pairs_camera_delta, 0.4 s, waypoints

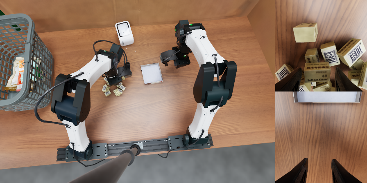R 208 -144 808, 2 33 95, -16 -93 33, 31. L -126 -60 848, 0 30 95, 39 88 -28, 44. Camera 824, -1 -32 -95

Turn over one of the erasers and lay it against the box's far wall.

R: rotation rx=+0.0 ry=+0.1 rz=+0.1 grip=-1 | L: position x=+2 y=-8 z=-13 rotation rx=+1.4 ry=+0.5 rz=-0.2 grip=-20
